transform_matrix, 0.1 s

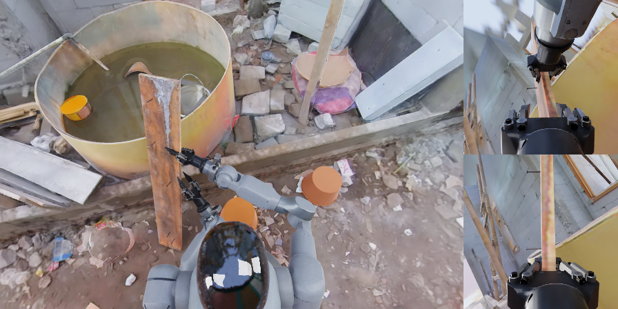R 555 298 642, 40 90 19, 84 -27 -47, 19. L 457 245 543, 63 53 56, 77 -33 -55, 50. Camera -1 -1 1568, 49 1 -87, 1 -100 -1
right matrix: 0.371 0.840 0.396 0.555 -0.350 -0.268 0.897 0.298 0.860 -0.472 0.195 0.642; gripper: 0.019
left matrix: 0.111 0.766 0.633 0.457 -0.778 -0.329 0.535 0.245 0.618 -0.552 0.560 0.543; gripper: 0.050

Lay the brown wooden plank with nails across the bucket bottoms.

right matrix: 0.360 0.820 0.445 0.551 -0.373 -0.310 0.875 0.274 0.855 -0.481 0.194 0.638; gripper: 0.000
left matrix: 0.104 0.650 0.752 0.412 -0.774 -0.423 0.472 0.253 0.625 -0.631 0.459 0.579
